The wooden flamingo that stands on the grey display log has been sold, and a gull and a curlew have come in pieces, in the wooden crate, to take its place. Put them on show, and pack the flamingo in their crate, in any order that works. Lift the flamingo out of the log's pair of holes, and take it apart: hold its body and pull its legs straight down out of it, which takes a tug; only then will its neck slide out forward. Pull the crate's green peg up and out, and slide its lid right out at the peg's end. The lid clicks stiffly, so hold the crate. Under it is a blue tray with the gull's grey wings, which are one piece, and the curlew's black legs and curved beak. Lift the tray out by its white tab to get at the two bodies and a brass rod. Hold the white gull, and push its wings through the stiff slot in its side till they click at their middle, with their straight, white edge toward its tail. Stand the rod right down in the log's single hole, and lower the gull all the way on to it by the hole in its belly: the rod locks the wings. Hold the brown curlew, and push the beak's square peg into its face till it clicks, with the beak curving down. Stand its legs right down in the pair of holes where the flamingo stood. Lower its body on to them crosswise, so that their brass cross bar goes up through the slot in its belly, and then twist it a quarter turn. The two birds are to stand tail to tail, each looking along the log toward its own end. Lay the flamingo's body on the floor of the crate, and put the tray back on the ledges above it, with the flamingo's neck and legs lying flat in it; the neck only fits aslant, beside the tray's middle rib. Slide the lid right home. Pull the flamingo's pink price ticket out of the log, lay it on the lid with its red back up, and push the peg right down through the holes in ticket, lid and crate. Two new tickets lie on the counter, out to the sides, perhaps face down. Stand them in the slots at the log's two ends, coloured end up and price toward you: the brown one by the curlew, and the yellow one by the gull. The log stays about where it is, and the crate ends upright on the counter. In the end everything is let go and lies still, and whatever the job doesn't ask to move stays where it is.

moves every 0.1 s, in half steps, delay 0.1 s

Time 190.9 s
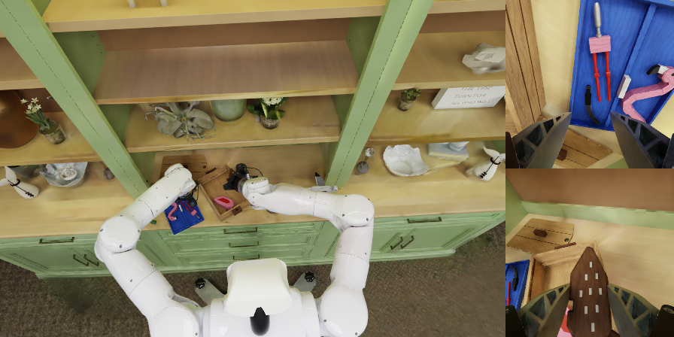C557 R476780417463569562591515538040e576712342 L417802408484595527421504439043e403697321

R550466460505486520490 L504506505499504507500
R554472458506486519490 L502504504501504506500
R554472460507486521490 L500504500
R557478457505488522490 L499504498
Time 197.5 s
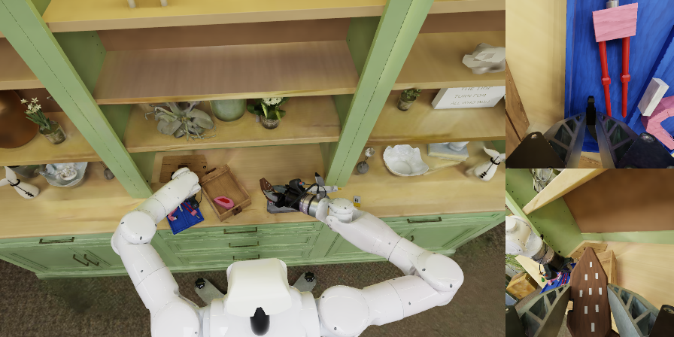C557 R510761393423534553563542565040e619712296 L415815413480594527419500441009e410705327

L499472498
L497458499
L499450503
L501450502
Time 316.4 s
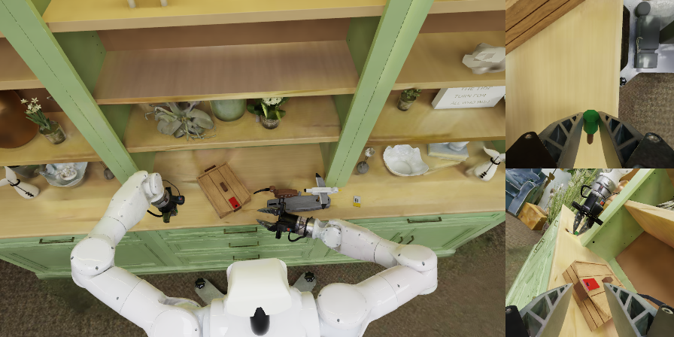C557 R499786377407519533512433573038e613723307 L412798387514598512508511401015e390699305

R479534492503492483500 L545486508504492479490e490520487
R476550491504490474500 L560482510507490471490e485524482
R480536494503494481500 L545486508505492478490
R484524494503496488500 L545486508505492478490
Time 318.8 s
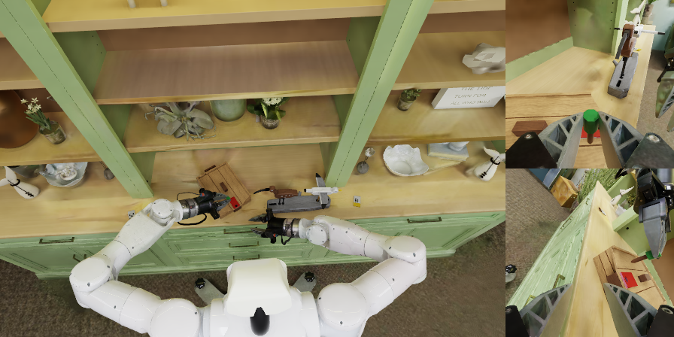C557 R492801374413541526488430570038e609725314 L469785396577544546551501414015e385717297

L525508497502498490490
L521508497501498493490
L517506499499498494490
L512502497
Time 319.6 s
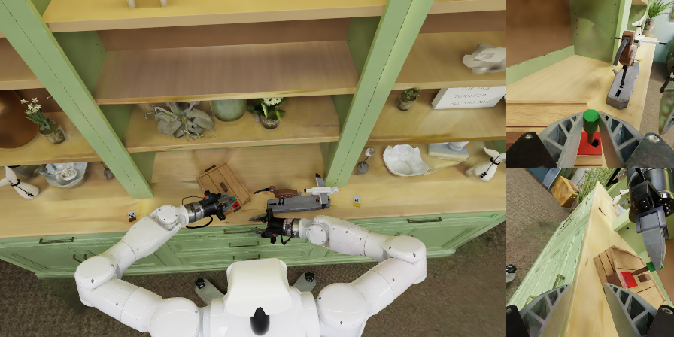C557 R492801374413541526488430570038e609725314 L475787396579537549553498416015e386719298

L508504499
hold
hold
hold
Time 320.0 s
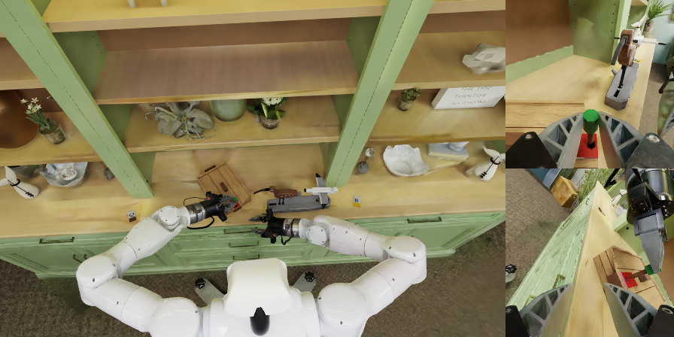C557 R492801374413541526488430570038e609725314 L476788396579537549553497416015e386720299

L502502499501500497490
hold
L500506500
L501504502
L501506502
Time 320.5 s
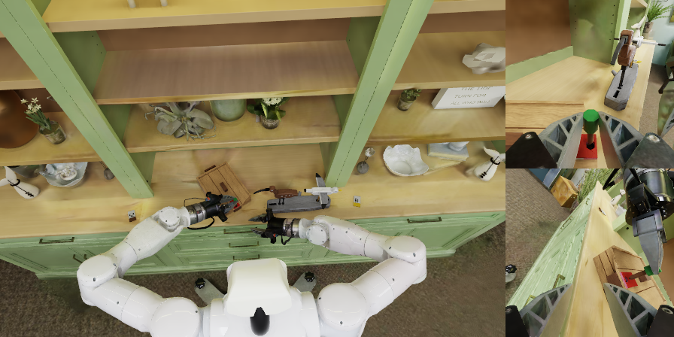C557 R492801374413541526488430570038e609725314 L476788396579536549553497415015e386720299

L499508503
L498512501
L500512500
L501514497
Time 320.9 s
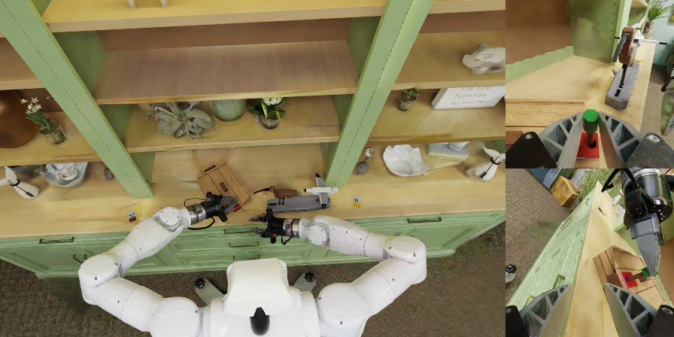C557 R492801374413541526488430570038e609725314 L476790396579536549553497416015e387721300

L500514500
L498516501
L500516500
L500512500
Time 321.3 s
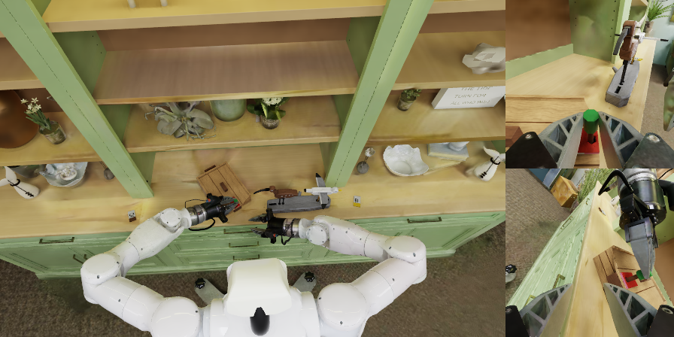C557 R492801374413541526488430570038e609725314 L476792396580536549553497416015e387722301

L499514498
L500514500
L499514498
L500514500
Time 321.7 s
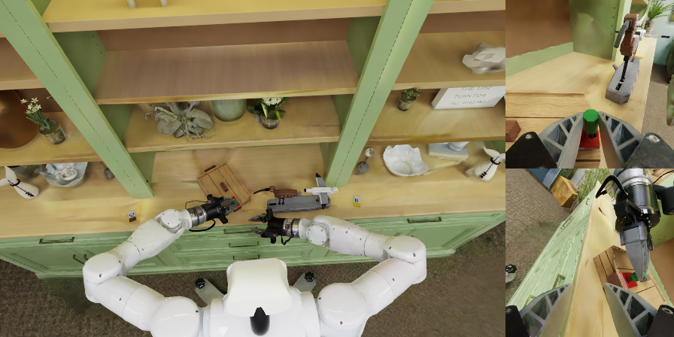C557 R492801374413541526488430570038e609725314 L476795396580536549553497416015e388723301

L500516500
L500514500
L499510498
L499508498
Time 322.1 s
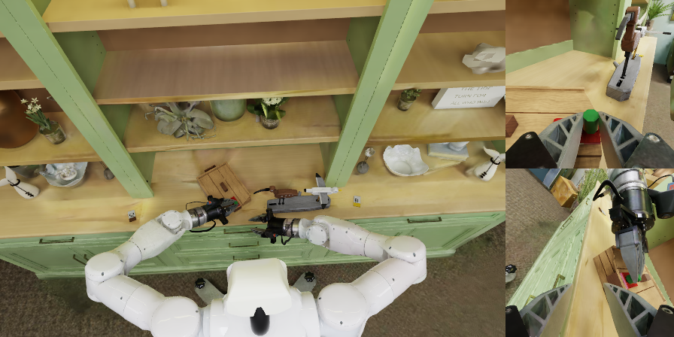C557 R492801374413541526488430570038e609725314 L477797396580536549553497416015e388724302

L500508500
L500506500
L499504498
L499504498
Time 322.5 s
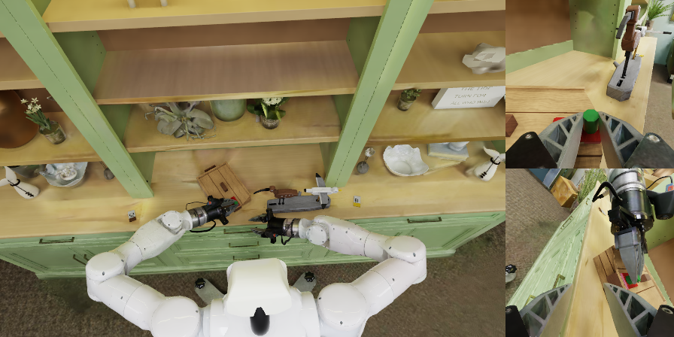C557 R492801374413541526488430570038e610724313 L477797396580535549553497416015e388724302

L499504498
L499504498
L499504498
L499504498
L499504498
R526498495501496493500 L499504498501498502515
R552496488502492484500 L499504498501498502515
R568490489503492481507 L499504498500500500512
R569486487503492481507
R557488490502494484500
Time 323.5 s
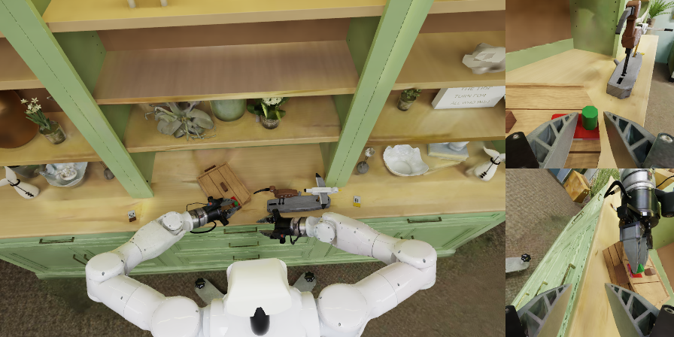C557 R505801371418553521474432569044e614720307 L476799396579536550554498416028e388724302

R557488490502492486500 L494492496
R564488486503490483500 L487488491
R573488491504492479500 L480488489
R544486496503494488500 L486490493
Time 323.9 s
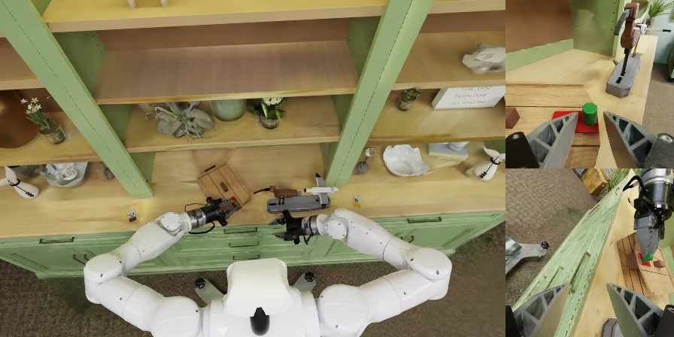C557 R516800368423562517463436567044e617716301 L475798395579536549554497416028e387723301

R542486496504494489500 L482486489498498501500
R559490489503492483500 L476482480498496501500
R572486489504492479500 L468480477498494501500
R544486496503494488500 L477488484
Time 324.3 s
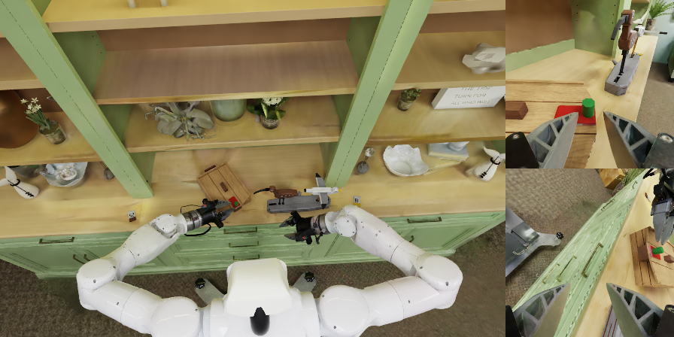C557 R528799366430570514452440564044e619713295 L471796392578537550555496417028e385721296

R544488500503492488500 L472484482497494503500
R561492494503490483500 L463480471495490504500
R575488501504492480500 L454472466495486502500
R547490503503496488500 L470482478496490502500
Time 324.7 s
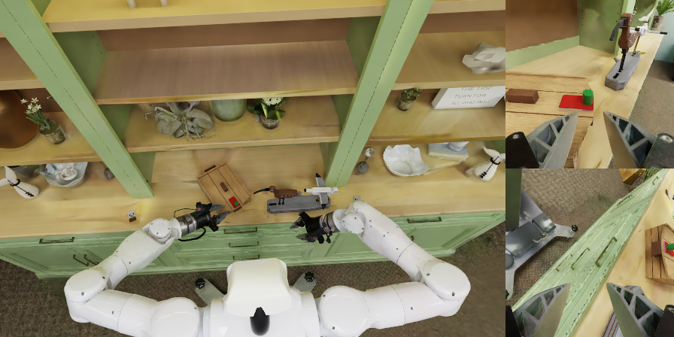C557 R539798364438578510442445560044e621711290 L465793386574541553560495420028e382718287

R547490507503494488500 L468484484497488503500
R562492505503490483500 L457486478494482505500
R576490512506492480500 L447484476493478503500
R546490510505496487500 L467486484496486502500
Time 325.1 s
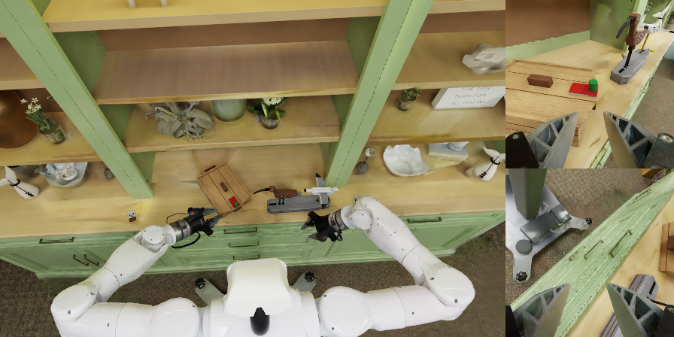C557 R551797364447584508432452555044e621711287 L457791382567545559568493427028e379715277

R545492513503494488500 L464492492495486502500
R560494512504490485500 L449496494494480505500
R574492519507490481500 L437494496494476505500
R549492515505494487500 L459494497496484502500
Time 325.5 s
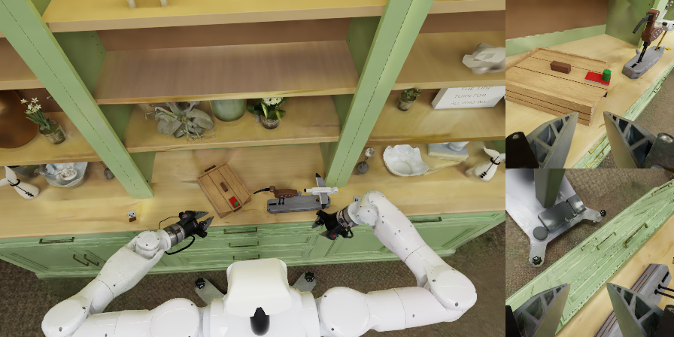C557 R563796365456589508424458550044e621710286 L448791379558551564577492436028e379714268

R549492515503494488500 L455498503498484501500
R561494514503490483500 L443504504495480504500
R573492520506492480500 L430508505494476505500
R544492515505494487500 L456500504496484502500
